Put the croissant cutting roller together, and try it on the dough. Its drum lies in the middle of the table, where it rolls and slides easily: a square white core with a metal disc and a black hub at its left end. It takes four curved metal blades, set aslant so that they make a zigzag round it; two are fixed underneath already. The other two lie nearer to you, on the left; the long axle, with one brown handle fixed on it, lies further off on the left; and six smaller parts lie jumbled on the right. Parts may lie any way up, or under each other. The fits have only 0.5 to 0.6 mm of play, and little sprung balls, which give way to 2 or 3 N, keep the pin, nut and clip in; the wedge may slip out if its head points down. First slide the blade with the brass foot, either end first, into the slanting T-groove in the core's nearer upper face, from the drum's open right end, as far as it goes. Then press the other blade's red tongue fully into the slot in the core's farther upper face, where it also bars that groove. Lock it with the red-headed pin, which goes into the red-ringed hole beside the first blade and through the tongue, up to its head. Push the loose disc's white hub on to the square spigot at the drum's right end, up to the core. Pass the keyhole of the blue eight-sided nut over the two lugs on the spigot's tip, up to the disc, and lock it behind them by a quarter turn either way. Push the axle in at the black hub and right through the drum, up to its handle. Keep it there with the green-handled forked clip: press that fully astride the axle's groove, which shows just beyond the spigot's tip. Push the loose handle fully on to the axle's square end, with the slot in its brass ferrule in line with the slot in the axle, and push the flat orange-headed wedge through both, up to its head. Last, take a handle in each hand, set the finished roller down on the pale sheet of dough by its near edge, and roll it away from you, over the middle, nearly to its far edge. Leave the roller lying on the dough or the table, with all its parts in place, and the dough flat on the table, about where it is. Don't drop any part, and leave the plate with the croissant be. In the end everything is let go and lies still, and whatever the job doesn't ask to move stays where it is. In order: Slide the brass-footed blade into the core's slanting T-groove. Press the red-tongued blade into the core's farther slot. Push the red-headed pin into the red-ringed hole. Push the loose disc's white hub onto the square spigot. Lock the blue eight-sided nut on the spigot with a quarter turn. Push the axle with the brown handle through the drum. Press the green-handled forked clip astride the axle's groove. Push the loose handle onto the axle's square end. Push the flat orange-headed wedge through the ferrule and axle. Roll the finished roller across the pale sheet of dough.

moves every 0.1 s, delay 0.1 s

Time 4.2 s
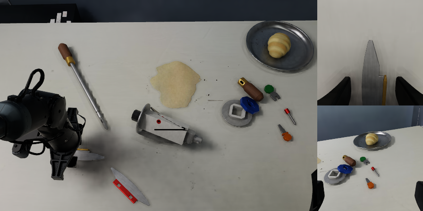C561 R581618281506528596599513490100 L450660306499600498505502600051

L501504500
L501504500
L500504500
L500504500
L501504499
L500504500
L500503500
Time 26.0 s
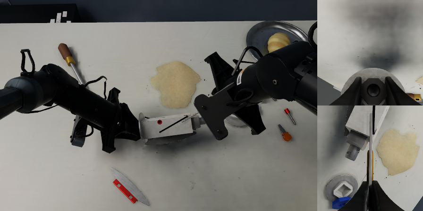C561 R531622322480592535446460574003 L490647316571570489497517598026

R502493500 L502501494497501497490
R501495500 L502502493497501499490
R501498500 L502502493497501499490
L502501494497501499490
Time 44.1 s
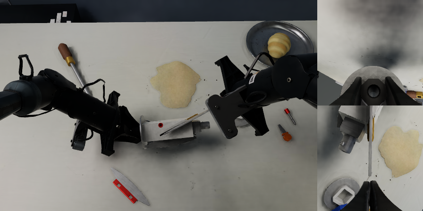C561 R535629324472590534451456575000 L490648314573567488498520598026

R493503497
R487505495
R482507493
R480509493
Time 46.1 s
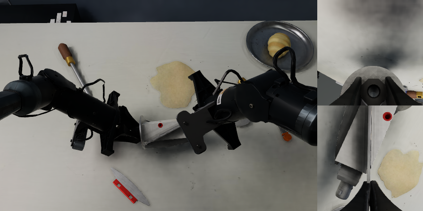C561 R522633319472590534451456575000 L490648314573567488498520598026

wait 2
R508489502500499500534
R517477506500499500534
R520463507500499500524 L501499504510503498490
R520449509501500501505 L501499508519506496490
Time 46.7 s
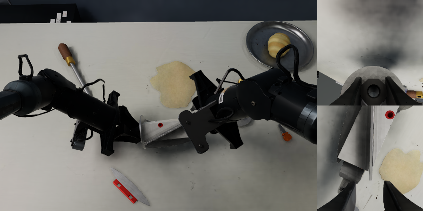C561 R524632319473590533450457575031 L490648315574567488498519598026

R513458507 L501500511527508496490
R508474504 L500501512531509497490
R505486502 L499502512532509499490
R504489502 L499502512532509500490
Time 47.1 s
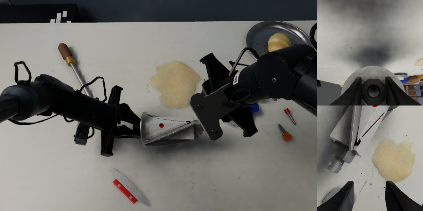C561 R527623321473591532450458576034 L491647318576564499508492599026

R504489503 L499502511531510502490
R504489503 L499501511531510503490
R503490503 L500502510531510505490
R502493502 L500502510530510507490
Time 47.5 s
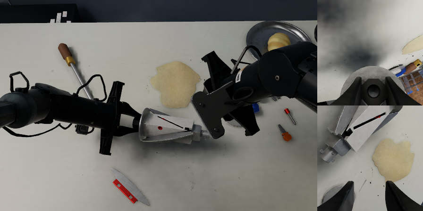C561 R528622321473590533450457576034 L491647322577563513519459589026

R501497501 L500507506522508506490
L500512503514505505490
L499515500506502503490
L499518498
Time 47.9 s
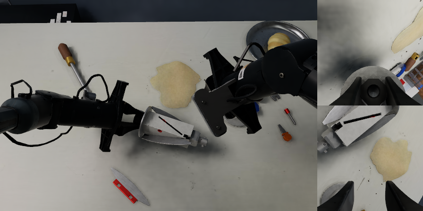C561 R528620322472590534451457575034 L491649324575562522528440575026

L499515496
L499511495
L499507495
L499506495
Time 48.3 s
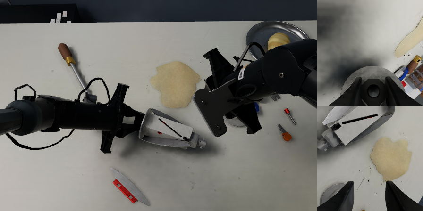C561 R528620322472590534451457575034 L491651325575562523528439574026

L499506495499501501521
L499506495499501501521
L500505496499501501517
L498507496
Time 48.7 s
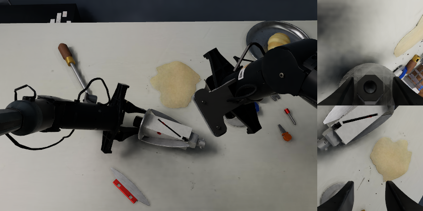C561 R528620322472590534451457575034 L492651325575562523527439574045

L498507496
L498506497
L498505498
L485493491497501503507
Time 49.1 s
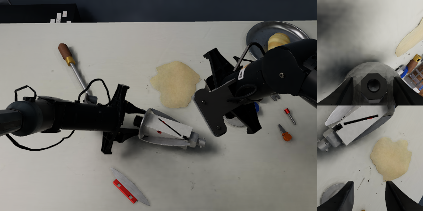C561 R528620322472590534451457575034 L492651324575562523527439574045

L471482484495502504507
L473482476490503508500
L481487472486504511500
L490494469484505515500
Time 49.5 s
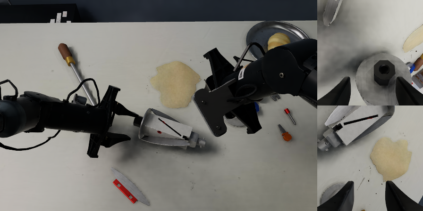C561 R528620322472590534451457575034 L485648318572568516534446577052

L494496468484505518500
L496496470487505522500
L495497470490505524500
L494497471494504526500
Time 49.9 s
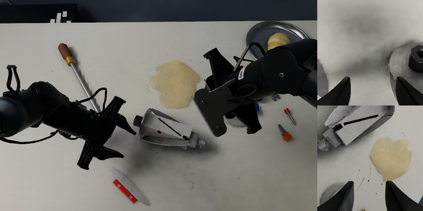C561 R528620322472590534451457575034 L483648307556583497549469581052

L494497472497504527500
L494496473501503528500
L494496474504503529500
L493496475509503528500
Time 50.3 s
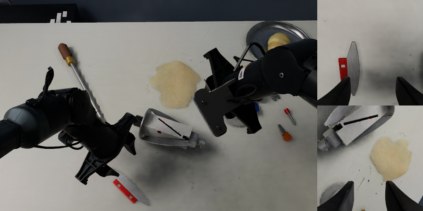C561 R528620322472590534451457575034 L482648296528596490562490578052

L493496476512504528500
L494496486510502518500
L495497494506500509500
L496498500503498503500
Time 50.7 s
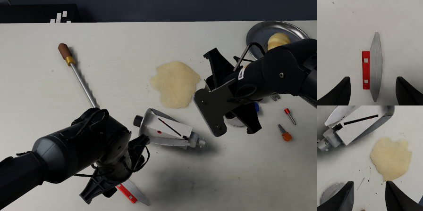C561 R528620322472590534451457575034 L482648288501600498568501574052

L498498502
L499498502
L499497502
L500498501
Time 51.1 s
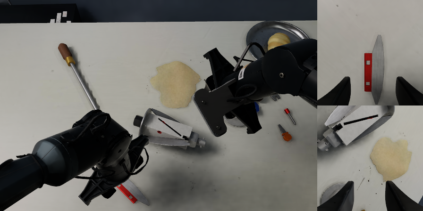C561 R528620322472590534451457575034 L481648288499600499567501574052

hold
hold
hold
L502512499499502500500
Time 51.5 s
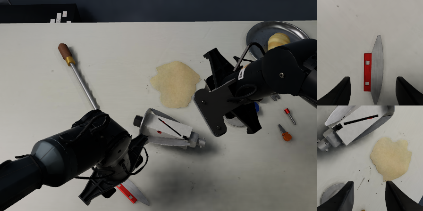C561 R528620322472590534451457575034 L481648288499600500566501575052

L505524498499503499500
L505530498
L505531500
L504524501
L504519501
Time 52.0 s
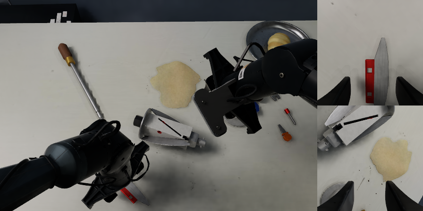C561 R528620322472590534451457575034 L481655287498600499568502573052

L504516501
L504516500
L503512500
L503508500
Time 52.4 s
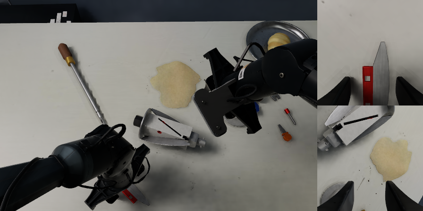C561 R528620322472590534451457575034 L481660287498600499568502573052

L503505500
L503505500
L503505500
L503505500
L503505500
L503505500
L503505500
L502504500
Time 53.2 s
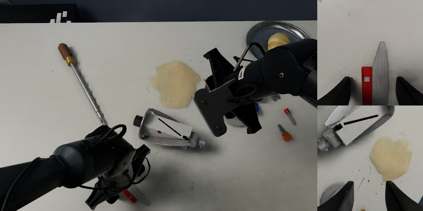C561 R528620322472590534451457575034 L481660287499600500568501573052

L501504500
L501504500
L501504500
L501504500
L501504500
L501504500
L501504499
L501504500
L501504500
L501504499499500500460
L501504499499500500460
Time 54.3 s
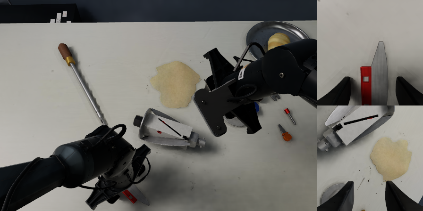C561 R528620322472590534451457575034 L482660288500600500568500573045

L499504498499500501462
L498504498499500501470
L498504498499499501470
L498503497499500501470
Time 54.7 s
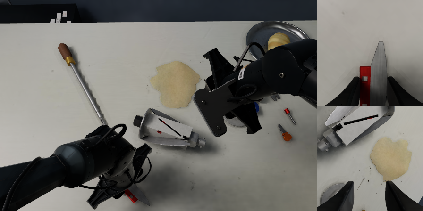C561 R528620322472590534451457575034 L482660288501600500568499573030

L498504498
L498504498
L498504497
L498504498
L498504498
L498504497
L498504497
L498504498
L498504498
L498504498
L498503498
L498503498
L498504497
R493501494494508507500 L498491498499500500490
R486501488488515514500 L498479499499500499490
R482502484483521518500 L497467503502500490490
R480504481480523520500 L498456510506500482490
R481505480478523519500 L498453515512502477490
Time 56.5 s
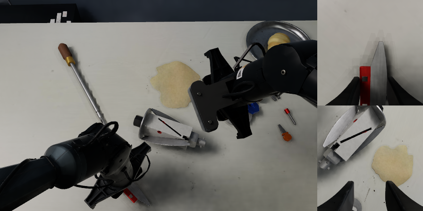C561 R524620319464589529469460586034 L482655288506600501569495573030

R481505480477522518500 L498454516516503476490
R481506480475522517500 L499454518520504477490
R481507480474522517500 L499454519523504479490
R481508479473521516500 L499454520526505482490
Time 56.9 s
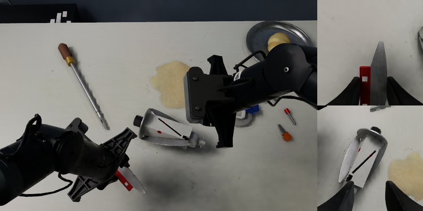C561 R517619313452586519499478597034 L481642292531594516566467567030

R481510480472521515500 L498453520528505484490
R481510480471520514500 L498465515520503490490
R480509480470520514500 L499478509512501495490
R481509480470520513500 L499488505505499498490
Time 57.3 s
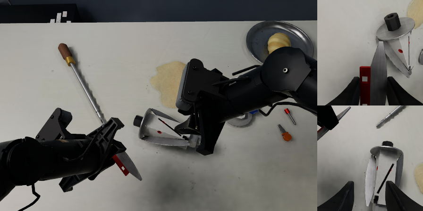C561 R511620308441580509524507597034 L481631297546582535562443553030

R481508480469519512500 L499492503503499498490
R480508480469518512500 L500492502
R479508479468517511500 L500492502
R479508478468516511500 L500493502
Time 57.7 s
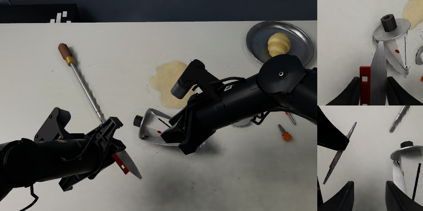C561 R505620303431572500542540582034 L481630297546581537561441552030

R479508478467516510500 L499495502
R479508478467515509500 L499497502
R479507478466515509500 L500498501
R486506483476509506500
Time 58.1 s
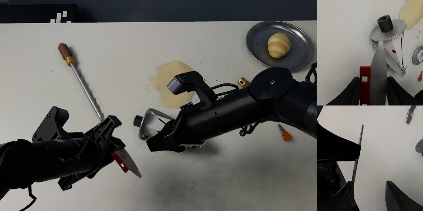C561 R498621297422562492549568554034 L480629297547580538561440552030

R492506488486504503500
R496506492494500501500
R498506493496499500500
R499506493496499499500
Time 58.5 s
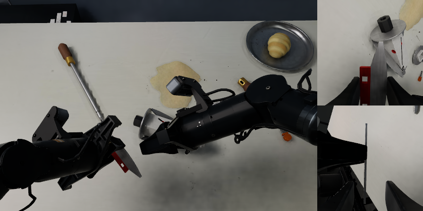C561 R496621296419558490550577541034 L480629297547580538561440552030

R499507493496499499500
R499506494497499499500
R499504496
R500501498
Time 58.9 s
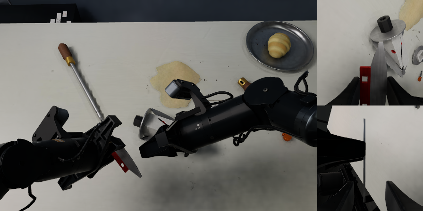C561 R495622294419558488550577539034 L480629297547580538561440551030

hold
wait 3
R490505498500499501500
R479509495500499503500
R475511496501500503500
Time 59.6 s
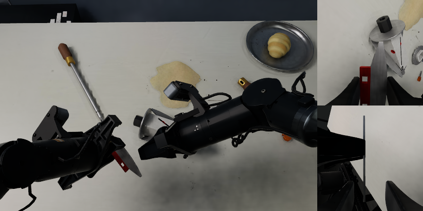C561 R494623293419557486549578538034 L480629298547580538561440551030

R476509499502501503500
R483508502503501501500
R487507505503502501500
R492504506503502500500
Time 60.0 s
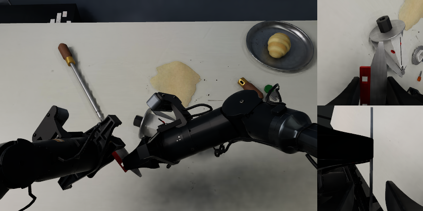C561 R487627290418555484547580538034 L480629298547580538561440551030

R495501507503501500500
R497499507
R498498507
R498498506503501501467
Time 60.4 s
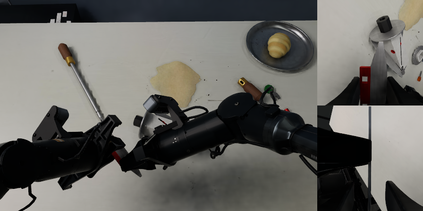C561 R486628290418555485547580538034 L480629298547580538561440551030

R498498506503501501467
R499498505502501500482
R499499504
R499499504
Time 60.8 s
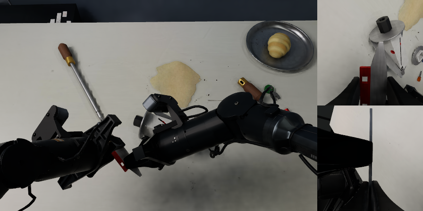C561 R486628290418555485547579539002 L480628298547580538561439551030

R500499503
R500500503
R500500502
R500500502
hold
R516499514506497494499 L500501499499500500514
R532499527512494487499 L500501499499500500512
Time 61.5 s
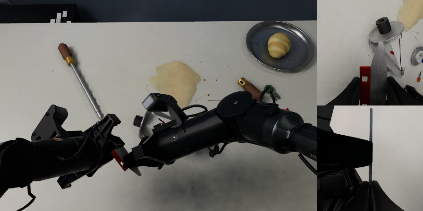C561 R486627291418556485547579539002 L480628298547579539561439551031

R545499538517492480499 L495496500496498500514
R553500541518492477499 L490491503493495499505
R552500534517491474499 L495503519491489497500
R550499529516490473499 L501517534490485496500
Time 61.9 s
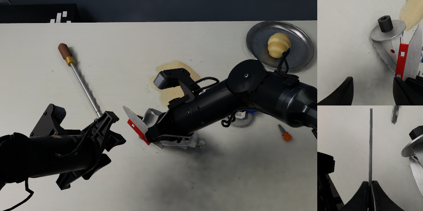C561 R498628306432573494559559556002 L480627298547581536557441557045

R550499527515491471499 L507530543489482495500
R550499528515493471499 L510533547490480495500
R536500516509495479499 L510532550493480495500
R521502505503497488499 L510532551494480495500
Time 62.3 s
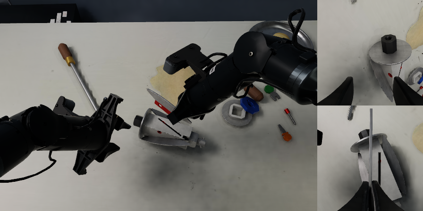C561 R512627317456589506566528570002 L482637310545583532544448574045

R510503496499498495499 L505521537497486496500
R506503493497499498499 L501509521500491498500
R505503493497499498499 L498501510502496499500
R505503493497498498499 L497500508502497500500
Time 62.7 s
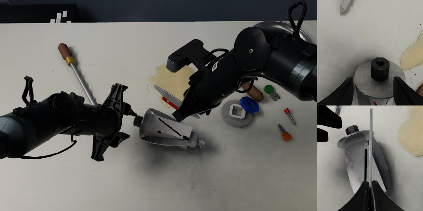C561 R514626319461592508567522571002 L485643319544583533531451581045

R505503494498499498499 L497500507
R504502496 L497500507
R503502498 L497500505
R502501498 L498500504
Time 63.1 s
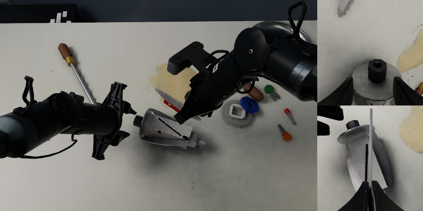C561 R515627318462592506566522571002 L485643320543583535530450581045

R501500499 L498500502
hold
hold
hold
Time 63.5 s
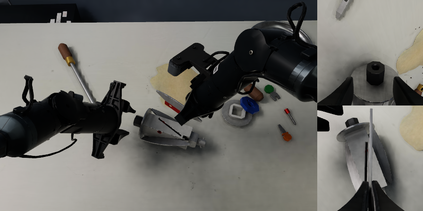C561 R516627317463593506566522571002 L484643321543583536529450581045

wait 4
R498503500 L509511506
R497506499 L519522512500501501500
R497509499 L519525514
R495511499 L518523510
R494511500 L514517507
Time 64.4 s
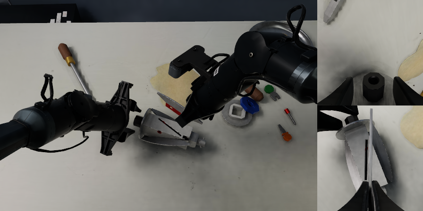C561 R516629316463593505567523571002 L488650325542584535530451582045

R493512500 L511513505
R492512500 L508507503
R492513500 L506503500
R492514500 L505500499
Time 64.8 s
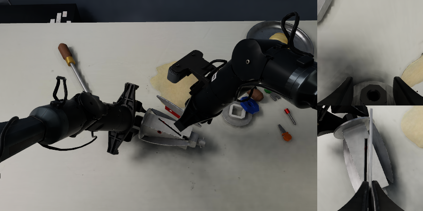C561 R516631316463593506567522571002 L490654327542584536530451582045

R492515500 L504499498
R492512500 L504500498
R493508501 L504500498
R494506501 L503500498
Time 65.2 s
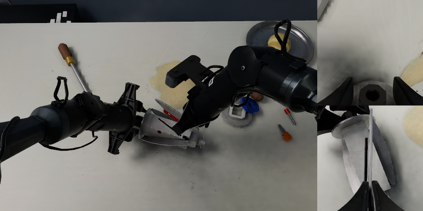C561 R515634315464593506567522571002 L490654327542583536530450581045

R495505501
R495505501
R495505501
R496504501
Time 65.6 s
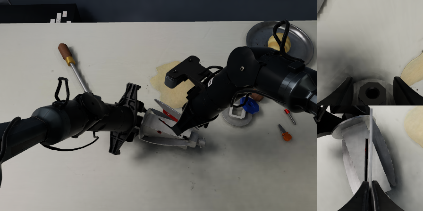C561 R514635316463593506567522571002 L491654326542583536530450581045

R497502500
hold
hold
hold
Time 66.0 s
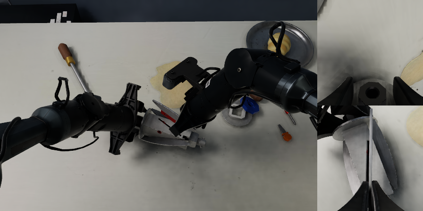C561 R513635316463593506566522572002 L491654326542583536530450581045

hold
L500500500500500500460
L500500500500500500460
L500500500500500500469
L500500500500500500475
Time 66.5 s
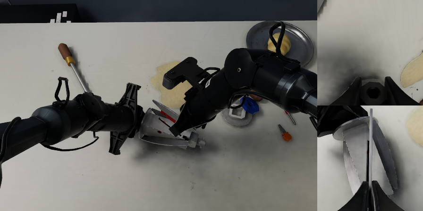C561 R513635316463593506566522572002 L491654326542583536530450581026

L500500500500500500475
L500500500500500500475
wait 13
R498506499502500501499
R497512498505500501499
R497514497505500501499
R497512497504499500499
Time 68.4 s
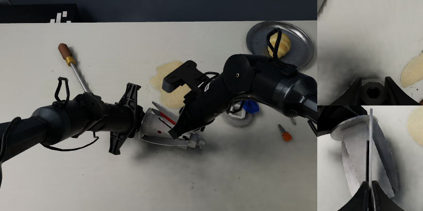C561 R513638315462592508567521572002 L491654326542583536530450581026

R498505499
hold
hold
hold
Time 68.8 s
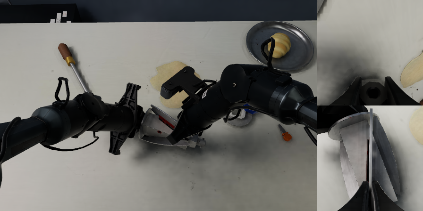C561 R512640315462592510566519572002 L491654326542583536530450581026

hold
R500498497501501500499
R500498496501502499499
R500498497
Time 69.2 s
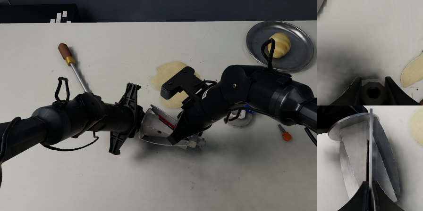C561 R512640315462592511566519573002 L491654326542583536530450581026

R500498498
R501498500
R501498500
R501498500
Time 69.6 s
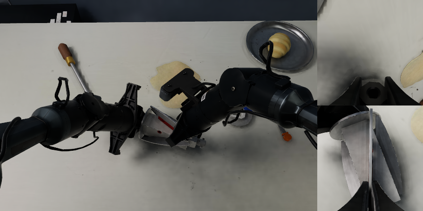C561 R512641314462592511567519572002 L491654326542583536530450581026

R501498500
hold
hold
hold
